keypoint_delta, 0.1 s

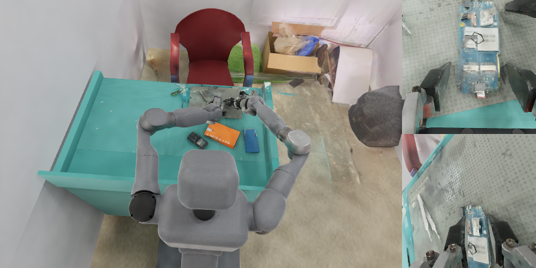R 186 1188 944, -46 67 58, 71 67 -21, 25. L 136 1201 882, 18 77 61, 96 0 -28, 60. Camera 1212, 2 86 51, 100 -2 0

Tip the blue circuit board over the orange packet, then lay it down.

R498504500502502498496496500 L501502500475499507527499492
